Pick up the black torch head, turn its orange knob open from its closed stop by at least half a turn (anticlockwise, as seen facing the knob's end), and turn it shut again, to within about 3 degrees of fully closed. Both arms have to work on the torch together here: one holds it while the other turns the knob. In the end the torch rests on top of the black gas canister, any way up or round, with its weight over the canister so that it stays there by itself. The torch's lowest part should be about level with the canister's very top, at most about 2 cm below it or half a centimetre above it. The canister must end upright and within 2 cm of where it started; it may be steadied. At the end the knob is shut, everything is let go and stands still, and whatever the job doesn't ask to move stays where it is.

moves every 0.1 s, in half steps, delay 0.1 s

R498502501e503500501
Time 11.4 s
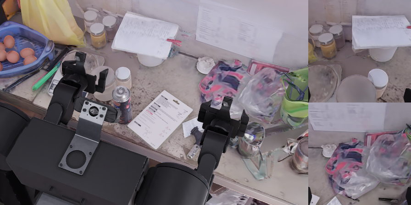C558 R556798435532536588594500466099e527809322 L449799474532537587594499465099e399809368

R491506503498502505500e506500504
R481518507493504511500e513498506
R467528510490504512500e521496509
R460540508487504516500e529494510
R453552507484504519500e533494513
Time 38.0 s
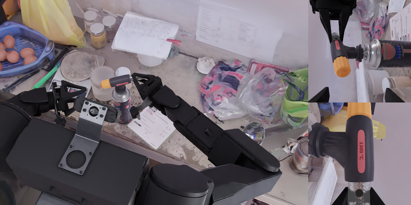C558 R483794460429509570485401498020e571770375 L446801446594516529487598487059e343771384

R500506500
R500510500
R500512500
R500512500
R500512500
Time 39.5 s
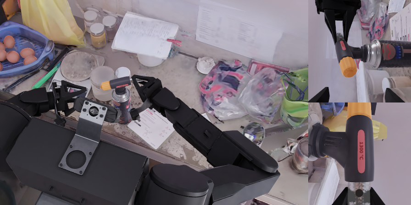C558 R483797460429509570485401497025e570771375 L446801446594516529487598487059e343771384

R502504499499500498539
R500500500500500500518
R500496500500500500505
hold
R500496500
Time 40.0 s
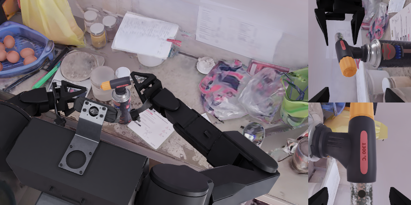C558 R483797460429509570485401498064e571771373 L446801446594516529487598487059e343771384

R500496500
R514496486500500500511
R528496472500500500511
R549500454500500500506
R559504442
R541504450
R529498457
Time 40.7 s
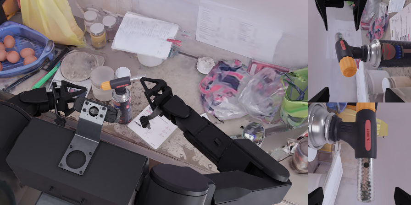C558 R494798452430511571483401499074e577769366 L446801446594516529487598487059e343771384

R524492461
R523496459
R531502467
R519502476
R509496479
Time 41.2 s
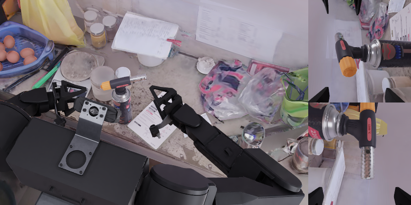C558 R499798446430510571484401498074e583767359 L446801446594516529487598487059e343771384

R509496479
R511498479
R512500481
R510498481
R510498481
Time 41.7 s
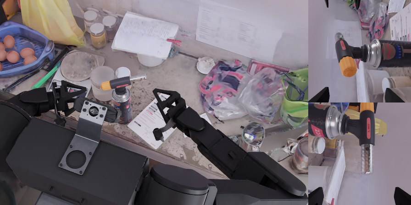C558 R501798443430510570484401498074e584766357 L446801446594516529487598487059e343771384

R509498484
R504500488
R501498491
R499498492
R499498492
R500498494
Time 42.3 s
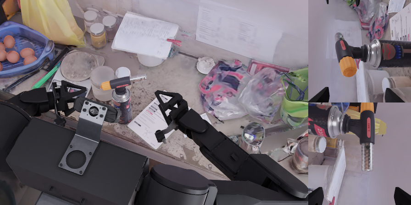C558 R502798442430510570484401498074e585765355 L446801446594516529487598487059e343771384

R502498495
hold
hold
hold
hold
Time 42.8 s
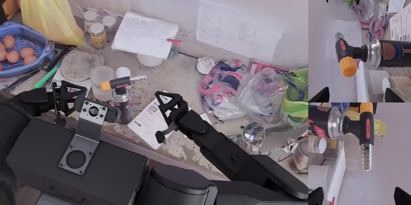C558 R502797441429510570484401498074e585765355 L446801446594516529487598487059e343771384

hold
hold
hold
hold
hold
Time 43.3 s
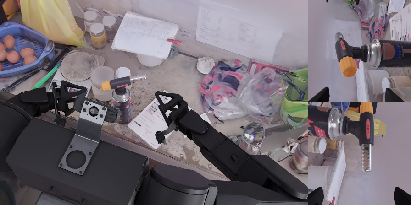C558 R502797441429510570484401498074e585765355 L446801446594516529487598487059e343771384

hold
hold
hold
hold
hold
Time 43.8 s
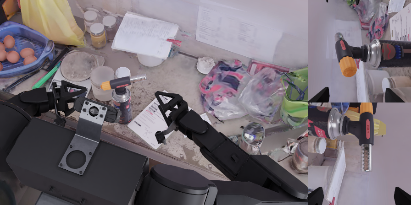C558 R502797441429510570484401498074e585765355 L446801446594516529487598487059e343771384

done
